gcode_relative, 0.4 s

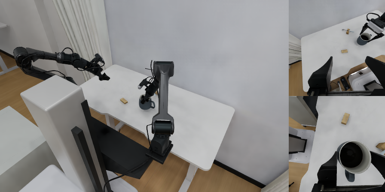R 331 -4 110, -7 45 -89, 99 11 -2, 86. L 215 241 291, 68 -19 -71, -38 -92 -11, 100. Camera -494 -531 943, 65 42 -64, 54 -84 0

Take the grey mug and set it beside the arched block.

T1 G91 G1 X2.8 Y14.7 Z22.9 A0.2 B0.1 C5.1 S45.0
T2 G91 G1 X40.5 Y-47.6 Z-46.7 A-0.5 B-0.6 C-15.5 S99.8
